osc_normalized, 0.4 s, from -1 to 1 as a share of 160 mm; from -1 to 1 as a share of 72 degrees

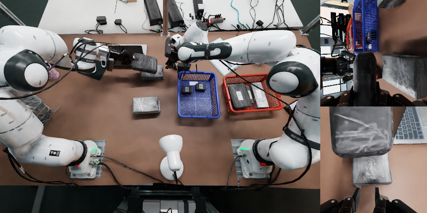R 569 -1 122, 1 46 -89, 100 -5 -1, 30. L 567 208 180, -5 -92 -39, 2 39 -92, 34. Camera -11 34 933, 32 2 -95, 0 -100 -2

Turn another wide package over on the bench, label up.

[-0.008, -0.005, 0.007, 0.000, 0.000, 0.000, 0.31, -0.221, 0.178, 0.002, 0.051, -0.002, 0.005, 1.00]
